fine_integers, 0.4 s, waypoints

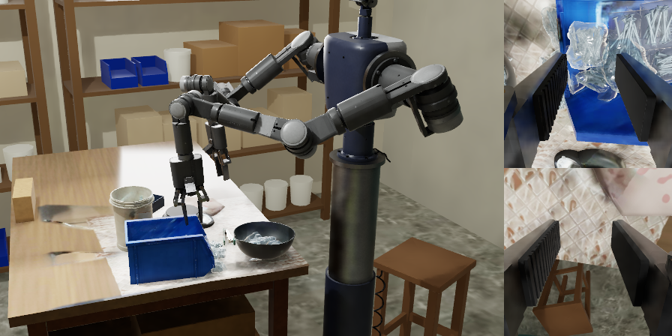R 403 -229 154, -15 -1 -99, 18 -98 -2, 38. L 599 120 165, -9 -2 -100, 99 -13 -9, 35. Camera 973 1687 908, -31 -89 -34, -94 33 0
40338,-22925,15394,-31163,-2926,2301,3780,59912,12033,16530,-23208,-20443,1224,3503

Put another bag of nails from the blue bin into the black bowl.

40342,-22922,15395,-31170,-2915,2288,3954,58617,11666,6762,-23651,-20831,400,3656
